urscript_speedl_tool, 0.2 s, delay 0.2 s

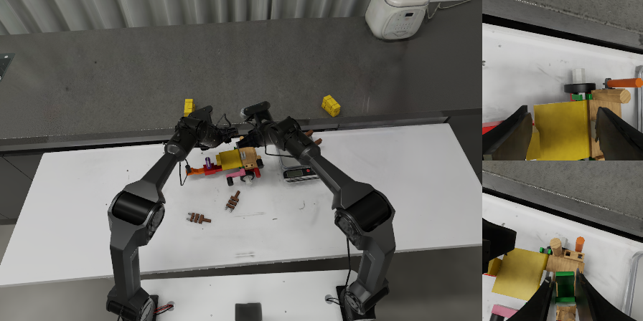R 28 742 552, -31 80 52, 89 4 46, 14. L -82 789 569, 23 87 44, 94 -31 12, 49. Camera 933, -1 85 53, 100 2 0

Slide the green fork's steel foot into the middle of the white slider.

speedl(in_tool([-0.023, -0.023, 0.001, -0.09, 0.06, 0.09]), a=5) # right
rq_move(255) # right
speedl(in_tool([0.000, 0.000, 0.000, 0.00, 0.00, 0.00]), a=5) # left
rq_move(127) # left
